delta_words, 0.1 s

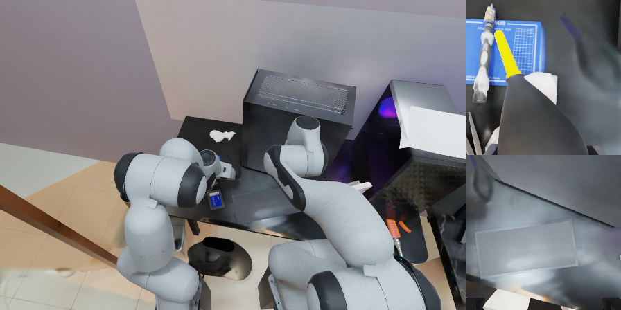R 210 850 504, -2 100 1, 100 2 5, 78. L -95 1069 604, 4 96 26, 99 0 -13, 42. Camera 1159, -1 83 56, 100 1 0

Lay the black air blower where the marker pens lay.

L left 29 near 24 ccw 2 close 10
